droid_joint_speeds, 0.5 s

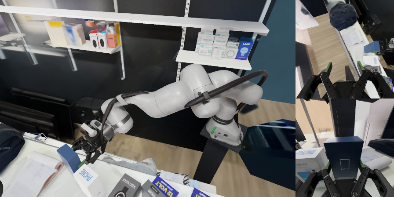R joints 82 59 -41 -90 148 112 -129, 450 254 135, 2 99 -12, 100 -2 0, 89. L joints 5 -63 7 -159 0 127 11, 354 533 394, 51 -2 -86, 1 -100 2, 91. Camera -55 363 814, 47 -62 -63, -80 -60 0

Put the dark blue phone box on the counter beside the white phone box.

[-0.09, 0.06, 0.11, 0.09, 0.00, 0.00, -0.07, 0.46, 0.00, 0.00, 0.00, 0.00, 0.00, 0.00, 0.00, 0.00]
